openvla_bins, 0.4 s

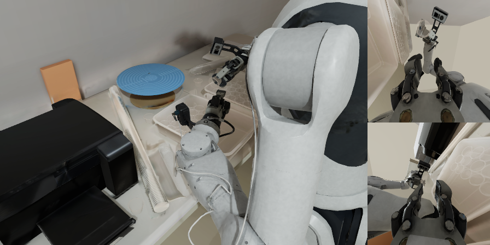R 121 -154 972, -74 56 -38, -15 41 90, 30. L 122 -80 874, 35 -66 67, -12 -74 -67, 27. Camera 664, 0 -80 -59

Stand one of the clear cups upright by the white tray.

137 134 106 112 115 134 49 128 128 128 128 128 128 54
